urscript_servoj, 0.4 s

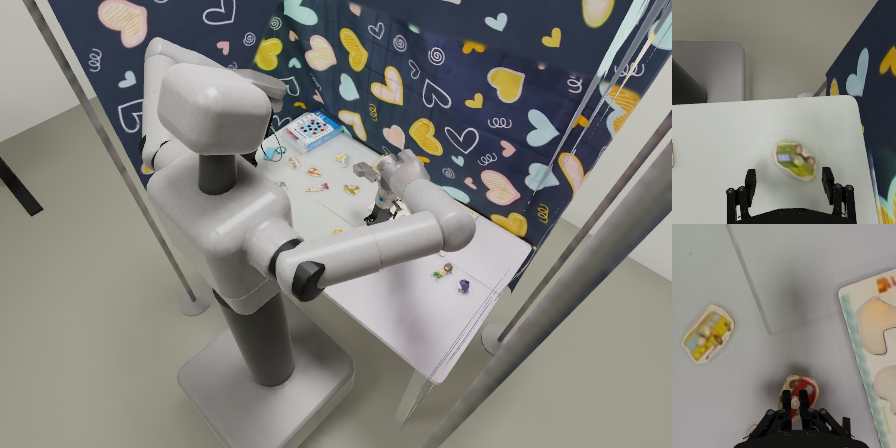R joints 91 28 -115 -87 66 54 28, 407 -91 52, -4 13 -99, 96 -27 -7, 9. L joints -109 54 144 -90 -10 -66 -76, 252 366 76, -54 7 -84, 1 100 8, 69. Camera -247 -557 1118, 43 42 -80, 70 -72 0
servoj([1.5829, 0.4965, -2.0070, -1.5268, 1.1437, 0.9496, 0.4922]) # right
rq_move(224) # right
servoj([-1.9022, 0.9466, 2.5076, -1.5757, -0.1774, -1.1576, -1.3239]) # left
rq_move(4) # left

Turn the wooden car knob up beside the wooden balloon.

servoj([1.5927, 0.4293, -2.0215, -1.5225, 1.1385, 1.0205, 0.4396]) # right
rq_move(255) # right
servoj([-1.9088, 0.9430, 2.5124, -1.6347, -0.0723, -1.1514, -1.3058]) # left
rq_move(0) # left
